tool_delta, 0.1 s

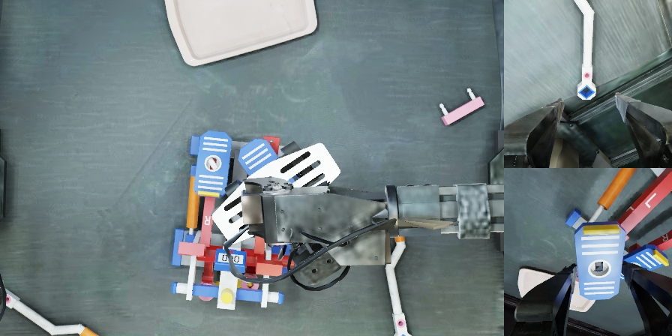R 33 729 17, 1 98 18, -83 11 -54, 45. L -355 779 -171, 1 100 -2, -51 -1 -86, 54. Camera 871, 2 100 3, 100 -2 0

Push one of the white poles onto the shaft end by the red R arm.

R500500500500500500489 L494501513501498505499
